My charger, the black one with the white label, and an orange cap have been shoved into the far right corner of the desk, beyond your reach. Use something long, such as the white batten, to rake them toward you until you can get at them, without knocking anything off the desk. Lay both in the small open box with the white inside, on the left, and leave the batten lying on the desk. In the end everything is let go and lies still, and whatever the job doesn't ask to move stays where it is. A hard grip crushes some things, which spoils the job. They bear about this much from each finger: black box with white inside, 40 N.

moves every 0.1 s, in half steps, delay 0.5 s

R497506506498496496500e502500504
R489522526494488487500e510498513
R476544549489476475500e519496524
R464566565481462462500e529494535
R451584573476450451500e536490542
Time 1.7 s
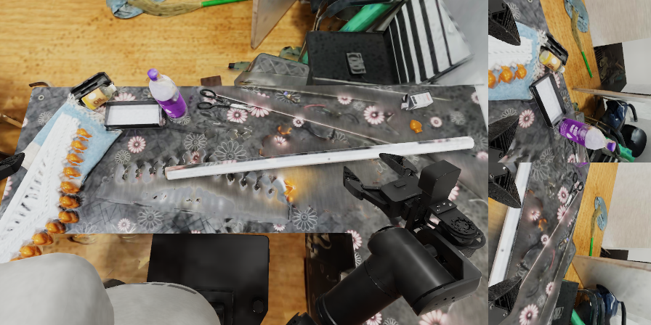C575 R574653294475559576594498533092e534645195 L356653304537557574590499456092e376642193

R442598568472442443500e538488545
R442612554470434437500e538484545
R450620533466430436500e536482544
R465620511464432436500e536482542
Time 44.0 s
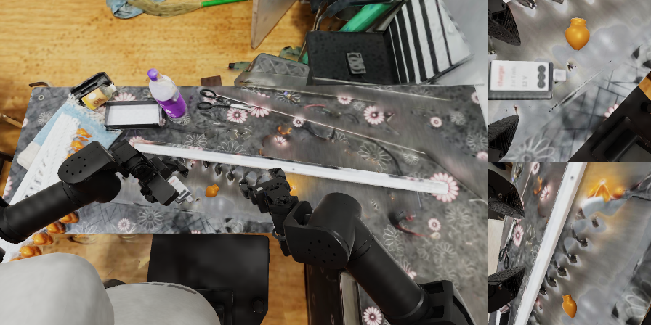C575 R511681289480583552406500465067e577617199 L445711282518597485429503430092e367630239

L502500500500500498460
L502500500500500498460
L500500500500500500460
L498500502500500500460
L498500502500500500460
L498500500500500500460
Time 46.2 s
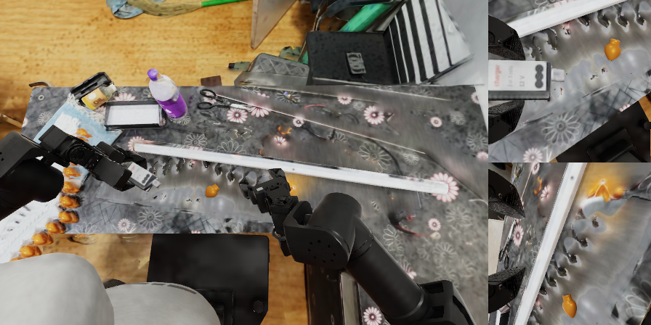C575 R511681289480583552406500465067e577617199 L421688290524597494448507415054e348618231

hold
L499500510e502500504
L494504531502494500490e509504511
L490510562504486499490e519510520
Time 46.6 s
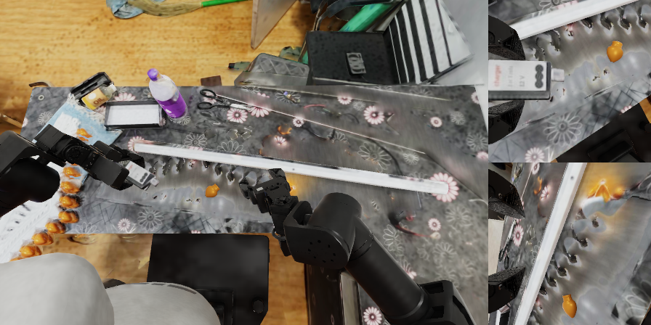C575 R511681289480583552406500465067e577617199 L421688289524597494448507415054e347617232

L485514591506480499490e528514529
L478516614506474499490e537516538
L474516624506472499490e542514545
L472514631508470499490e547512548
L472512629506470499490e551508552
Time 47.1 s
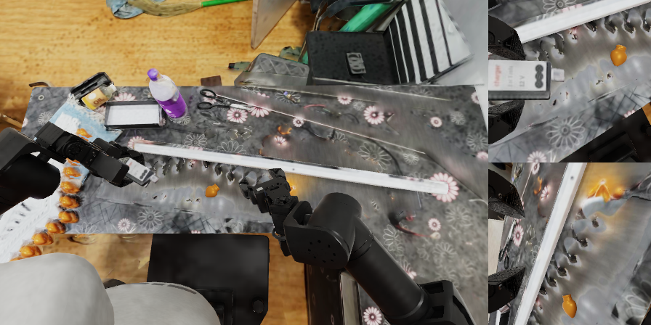C575 R511681289480583552406500465067e577617199 L420689295524597496452508413054e349618234

L473512618504470498490e555504553
L476512610504472498490e555498553
L478510594502474498490e555494549
L484508579500476498490e552490546
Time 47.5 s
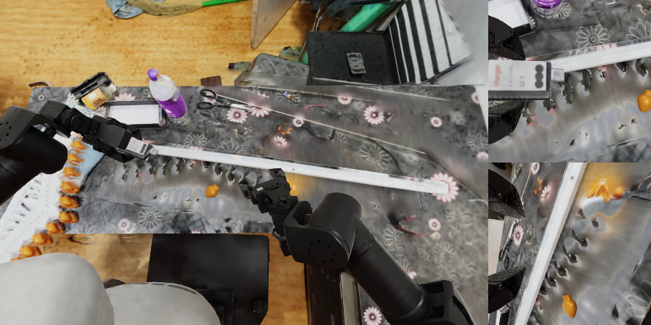C575 R511681289480583552406500465067e577617199 L415693319524597505470512405054e357620242

L488508564499480496490e548488540
L494506549500484498490e539488533
L496504533500488500490e529490524
L500502518500494500490e520494514
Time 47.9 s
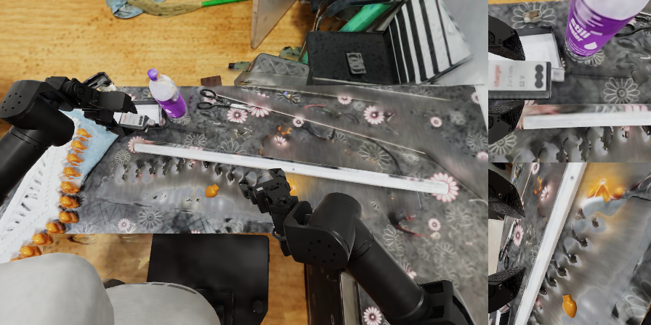C575 R511681289480583552406500465067e577617199 L409696341524596512490514402054e368620252

L501502506e509498507
hold
L502498504
hold
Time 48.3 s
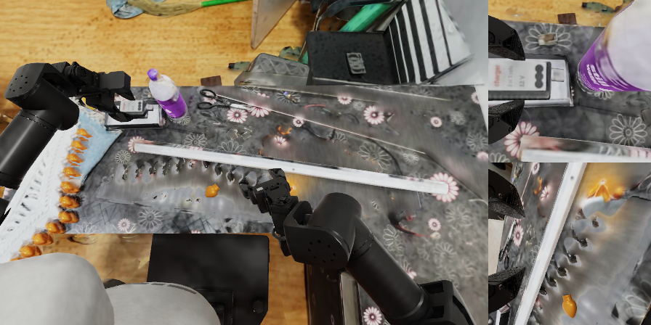C575 R511681289480583552406500465067e577617199 L407697352523596514502514401054e375619258

hold
L504498499
L504498499
hold
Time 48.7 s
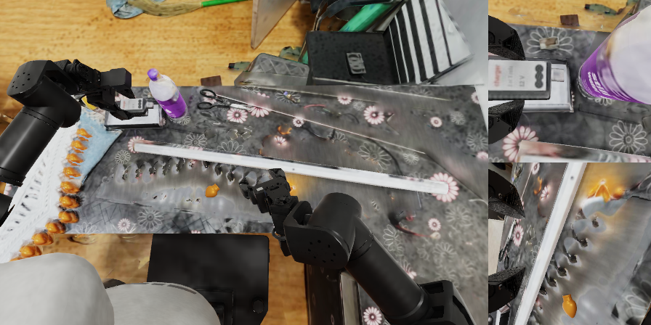C575 R511681289480583552406500465067e577617199 L407698352523596514503514401054e377618260

hold
hold
L502518500
L502530500
L502532498
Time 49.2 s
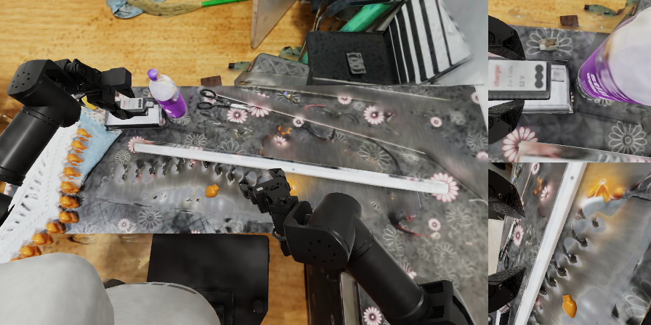C575 R511681289480583552406500465067e577617199 L407697352523596515503514401054e377618260

L502520500
L502516500
L502514502
L502514500
L502512502
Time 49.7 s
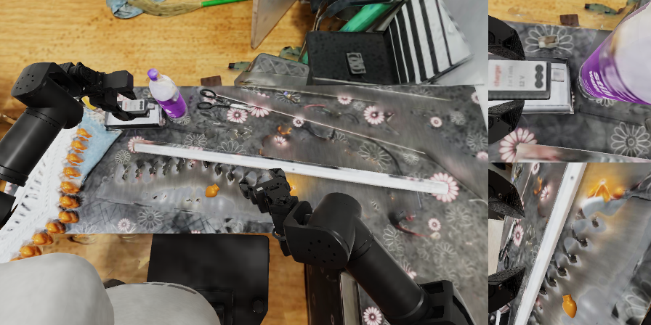C575 R511681289480583552406500465067e577617199 L407702352523596515503514401054e378619260

L502510502
L502508502
L502508502
L502508502
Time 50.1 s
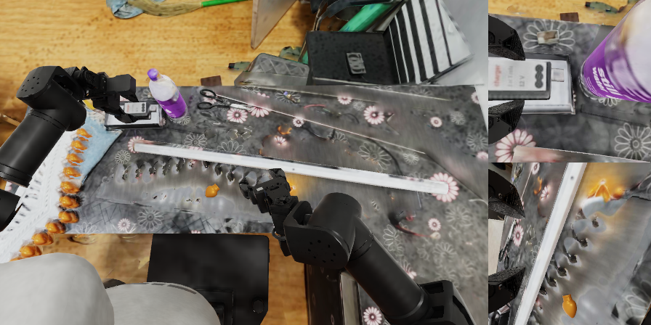C575 R511681289480583552406500465067e577617199 L407705352523596514503514401054e380619261

L502506502
hold
hold
hold
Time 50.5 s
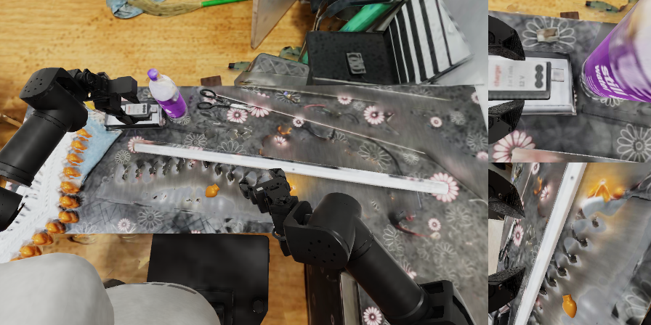C575 R511681289480583552406500465067e577617199 L407708352523596514503514401054e381619261

hold
hold
hold
hold
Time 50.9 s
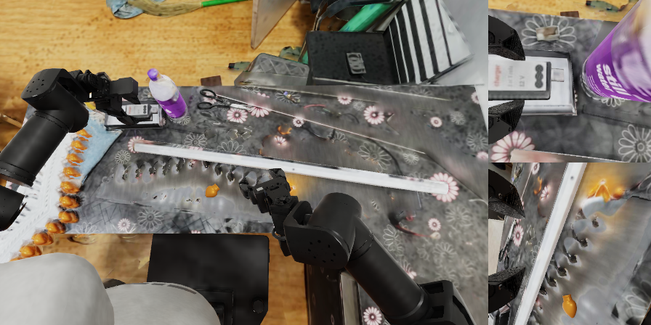C575 R511681289480583552406500465067e577617199 L408708352523596514503514401054e382619261

L500498500500500498514
L500498500500500498509
L496498501500500500507
L496500499
L496468497
L497436494
L508422467500510500500
L518426435498518500500
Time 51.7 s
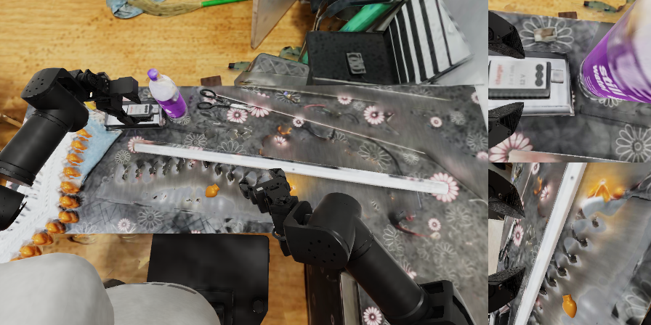C575 R511681289480583552406500465067e577617199 L408708353524596515503514401062e381619261

L523436414498522500500
L527440412498524500500
L522454423498520500500
L516462437498516500500
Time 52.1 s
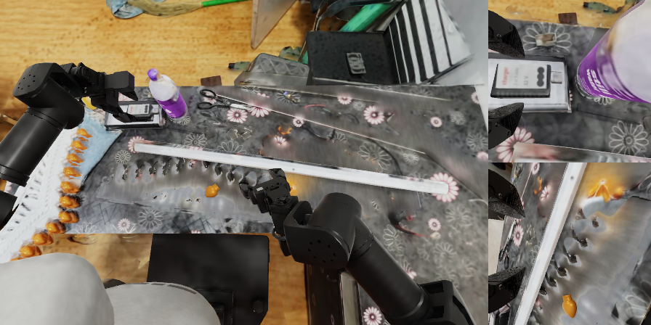C575 R511681289480583552406500465067e577617199 L409697350525596513500513401062e375619258

L505480463498508502500
L498494488
L496502497
L494504497
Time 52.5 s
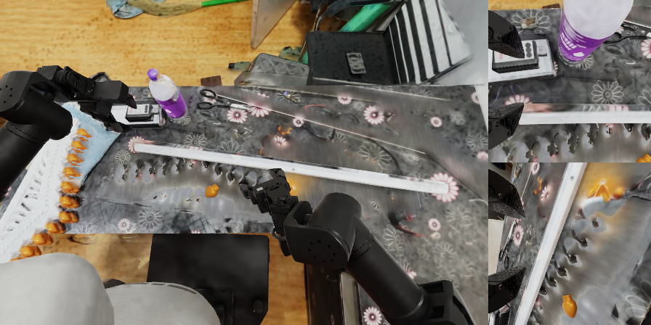C575 R511681289480583552406500465067e577617199 L415684332526596507483511402062e364620250

L494504497
L496502499
L498502498
L498502498
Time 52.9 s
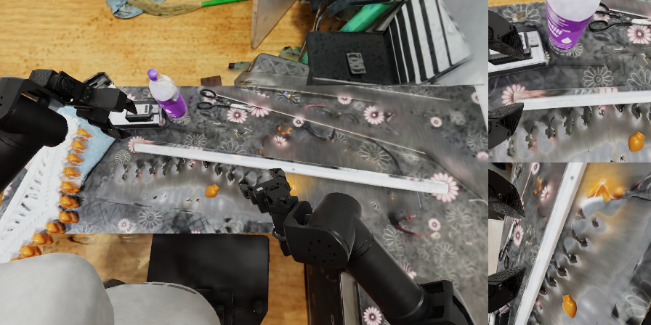C575 R511681289480583552406500465067e577617199 L416681329526596506481511403062e362620248

L498502498
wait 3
L515508492500504500500e504502499
L557528471496516501500e519510506
L615548439494530501500e540520513
L659562407492542501500e557526517
L680564380492550501500e567528518
L680560362494554503500e573526517
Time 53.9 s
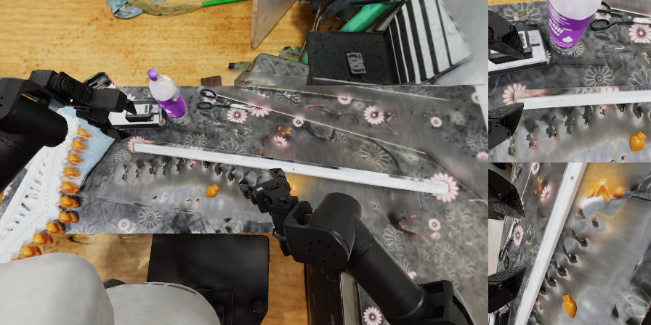C575 R511681289481583552406500465067e577617199 L416682328526597506480511403062e363621248

L665550356496554502500e571522515
L636540364498548500500e564516512
L597528389500538500500e549510508
L556516430500524502500e531506504
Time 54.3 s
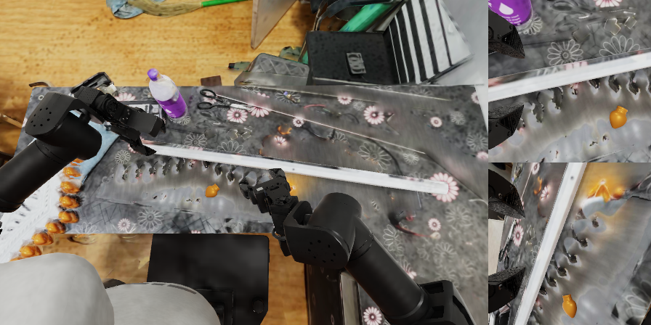C575 R511681289481583552406500465067e577617199 L444694311524597494456505411062e372624251

L525504473502510500500e514502502
L506500497
hold
hold
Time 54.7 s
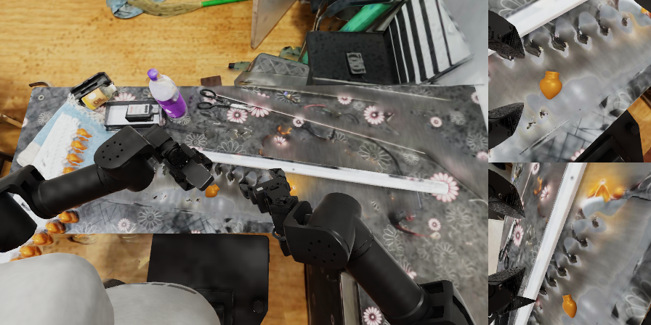C575 R511681289481583552406500465067e577617199 L472703284519597485429503430062e384628253

hold
hold
L501520504e506502499
L500560502e515510492
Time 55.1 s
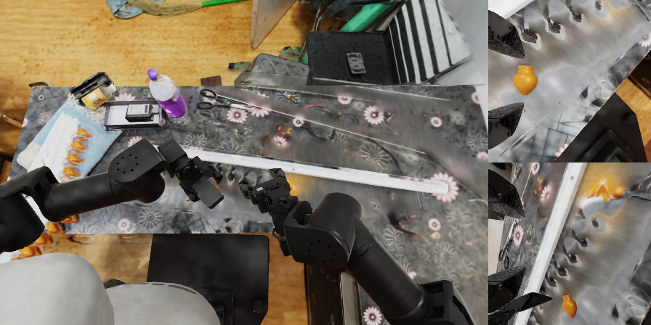C575 R511681289481583552406500465067e577617199 L474703281519597484426504433062e387629253

L499572496e519514490
L499544490e513508494
L501510496
L504498498
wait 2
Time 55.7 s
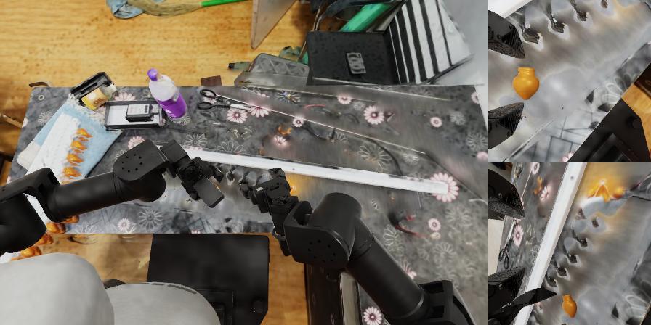C575 R511681289481583552406500465067e577617199 L474713282519597485426504433062e387629253

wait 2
L502500500498500500460
L502500500498500500460
L500500500500500500460
L500500500500500500462
L500500500500500500462
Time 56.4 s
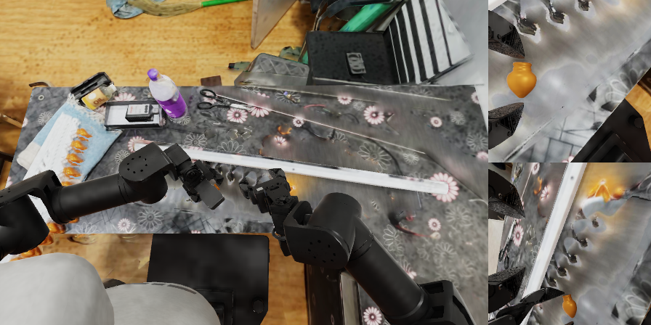C575 R511681289481583552406500465067e577617199 L474714281519597485426504433062e388630252

L498500500500500500462
L492472503500498500490
L486442504502496500490
L460428517506482497490
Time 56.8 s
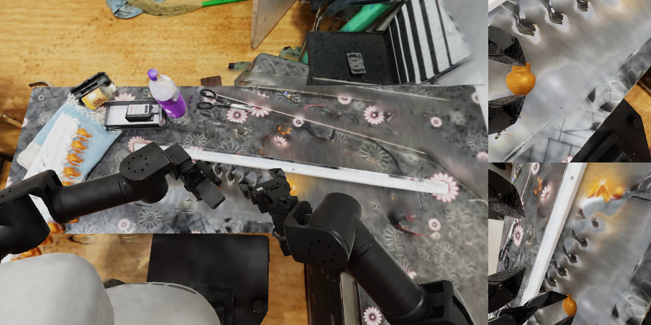C575 R511681289481583552406500465067e577617199 L475714281519597484426504433039e388630252

L433432525509470493490
L413442525509466493490
L412444523507466493490
L428452519507470495490
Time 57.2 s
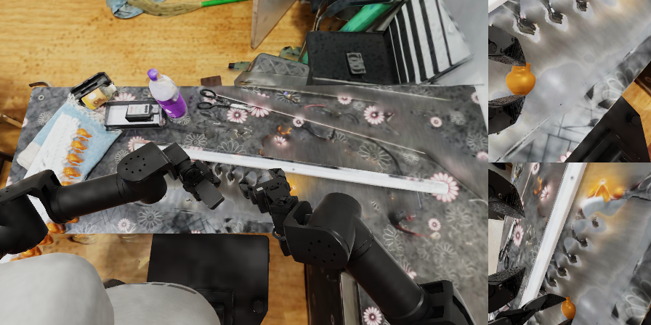C575 R511681289481583552406500465067e577617199 L473708281519597484427503432039e384629251

L442460516507476495490
L469478508504488498490
L487494506
hold
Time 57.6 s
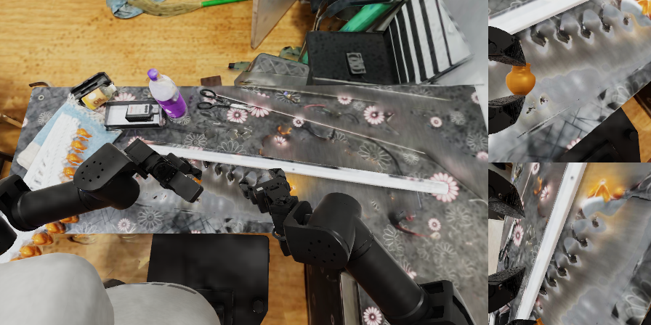C575 R511681289481583552406500465067e577617199 L458696286525597495445510417039e371627247

hold
L495502511e500500500
L485506536504496501490e500498502
L469510573506490503490e503498506
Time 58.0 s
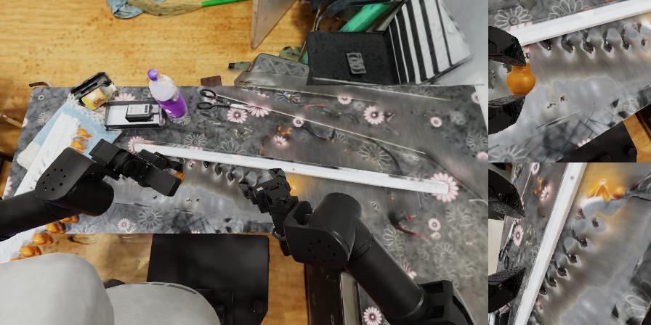C575 R511681289481583552406500465067e577617199 L451691288527596501454514412039e363625243

L451514607508484503490e503496510
L431514634512480502490e504494514
L410514647513476504490e504492514
L394510649510474503490e506492517
L383508642510472501490e506492517
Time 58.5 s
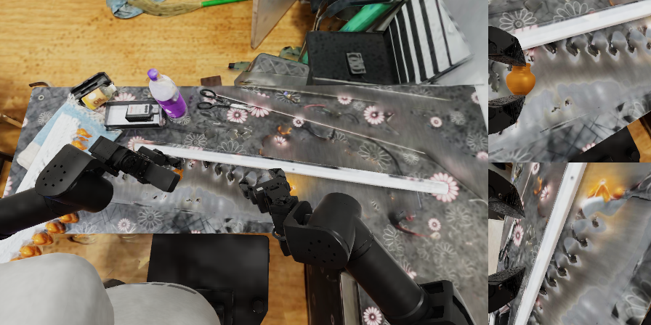C575 R511681289481583552406500465067e577617199 L446692297526596505457516411039e363625243

L372508631508470499490e506490515
L371508611505472495490e506490515
L373508595505472493490e504490514
L380508574505474493490e504492512
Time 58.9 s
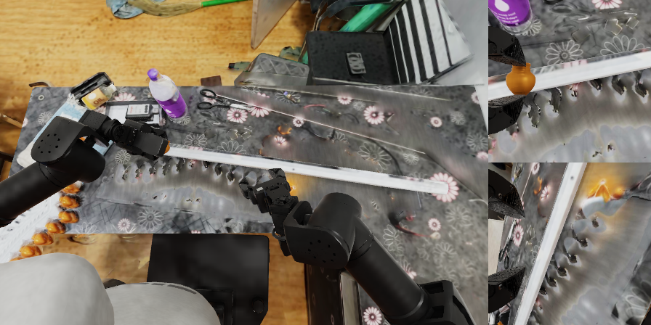C575 R511681289481583552406500465067e577617199 L431695322523596515469522408039e364623246

L398510553503478492490e503494510
L418510535501482492490e503494510
L440508522501484494490e503496506
L468504514501490496490e501498504
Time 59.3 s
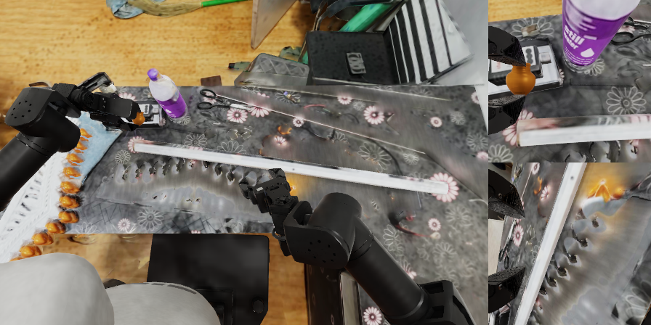C575 R511681289481583552406500465067e577617199 L406697346521595524488527405039e365622249

L491500505e500498502
hold
hold
hold
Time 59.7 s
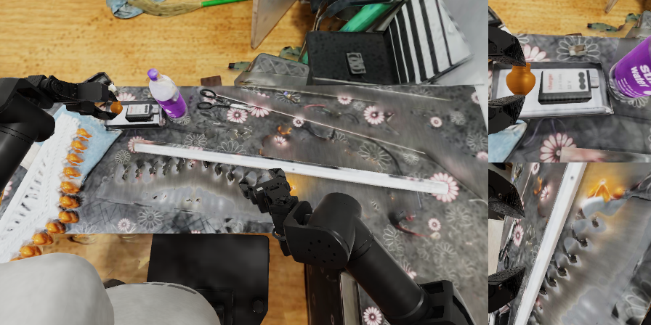C575 R511681289481583552406500465067e577617199 L388699354522593529502529404039e366620251

hold
L498516502
L498530502
L500534498
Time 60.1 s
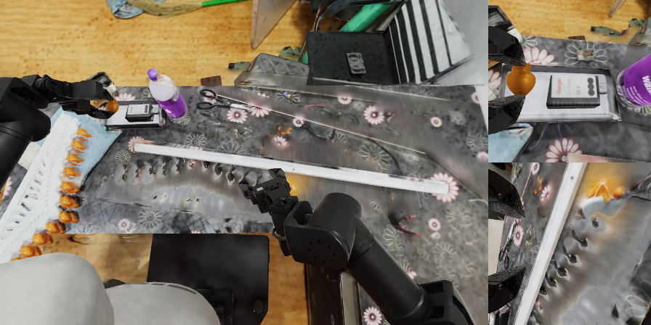C575 R511681289481583552406500465067e577617199 L387699354523593529503529404039e366620251

L502522498
L500518500
L502518500
L502518498
L502514498
L500512500
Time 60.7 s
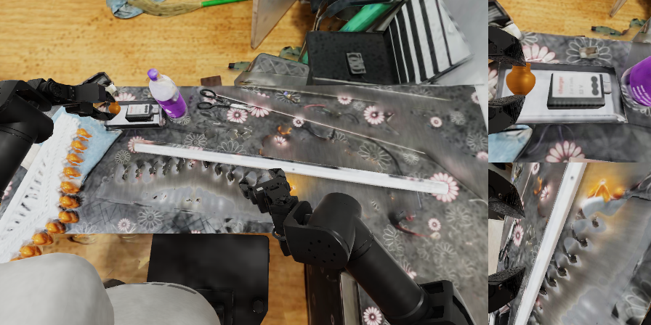C575 R511681289481583552406500465067e577617199 L387705355523593529504529404039e368621252

L500512500
L502512500
L502510500
L502506500
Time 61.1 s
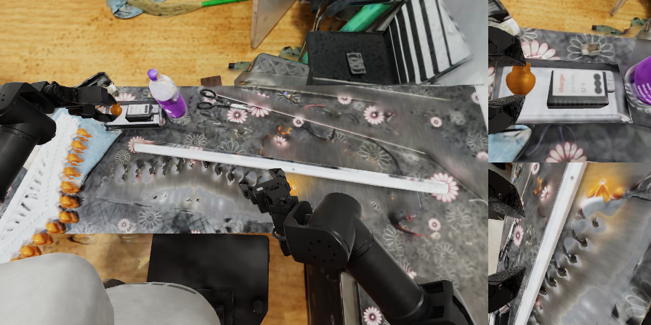C575 R511681289481583552406500465067e577617199 L387707355523593529504529404039e369621253

hold
hold
hold
L502500500500502500514
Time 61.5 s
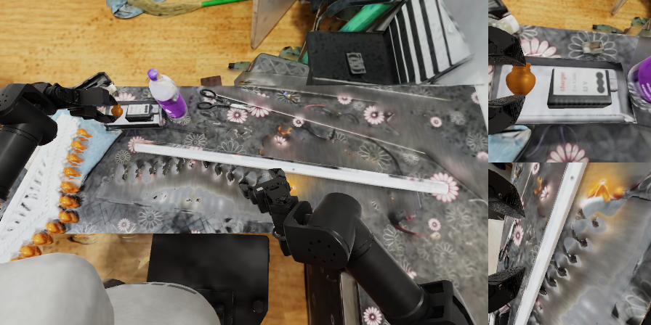C575 R511681289481583552406500465067e577617199 L386709355523593529504529404039e370621254

L500500500500502500509
L500500500500500500507
L500500498
L500472498
L498446498
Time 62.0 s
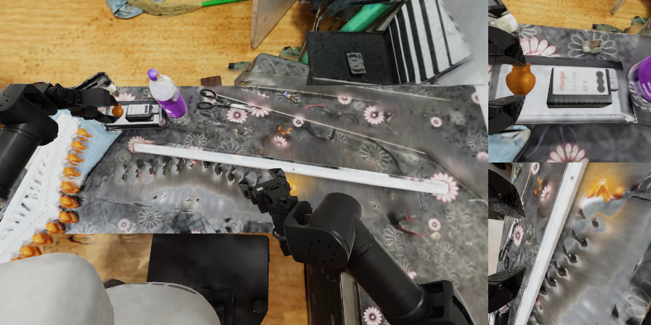C575 R511681289481583552406500465067e577617199 L387710355523593529503529404039e370621254

L497418490
L496410472
L494414452
L494420440
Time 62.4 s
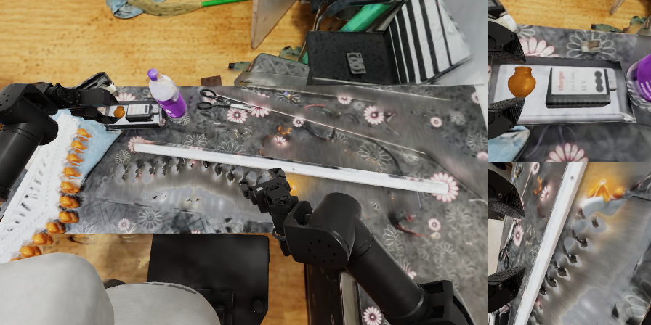C575 R511681289481583552406500465067e577617199 L387708354523593528503529404047e368620253

L495438446
L497450458
L497474474
L497490490
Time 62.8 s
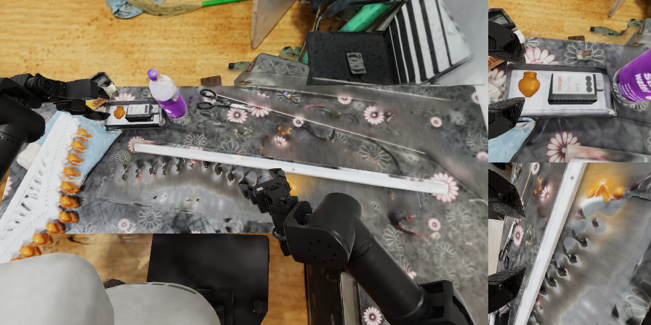C575 R511681289481583552406500465067e577617199 L387691349523593529504529404047e360620246

L498500496
hold
hold
hold
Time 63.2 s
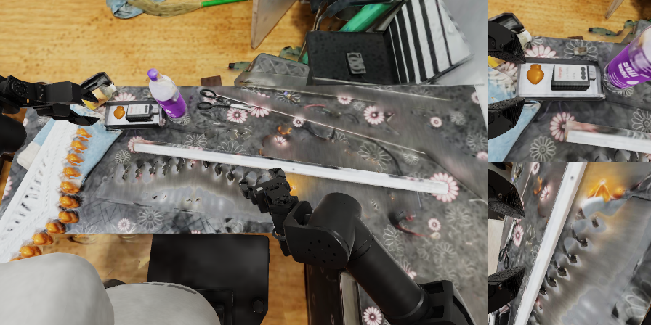C575 R511681289481583552406500465067e577617199 L386681341523593530503530405047e352619238

hold
hold
hold
hold
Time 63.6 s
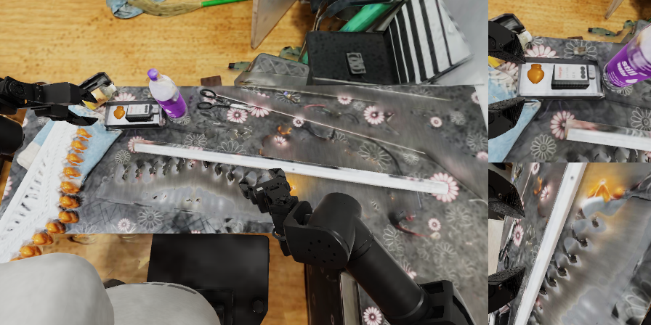C575 R511681289481583552406500465067e577617199 L386681341523593529503530405047e352618238

hold
hold
hold
hold
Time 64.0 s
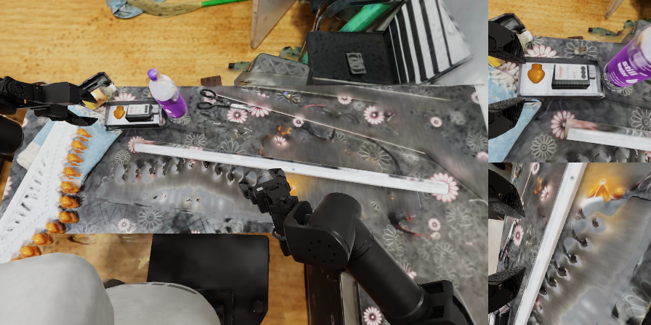C575 R511681289481583552406500465067e577617199 L386681340523593529503529404047e352618238

hold
hold
hold
hold
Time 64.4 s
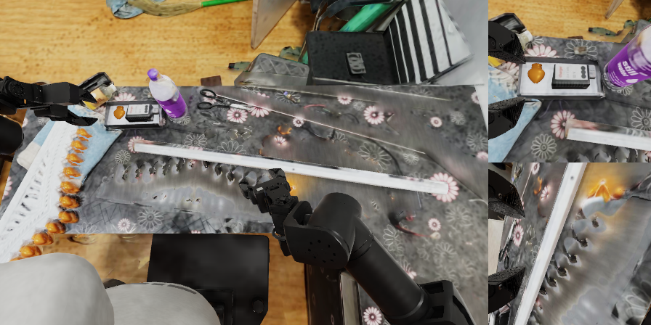C575 R511681289481583552406500465067e577617199 L386681340523593529503529404047e352618238

done
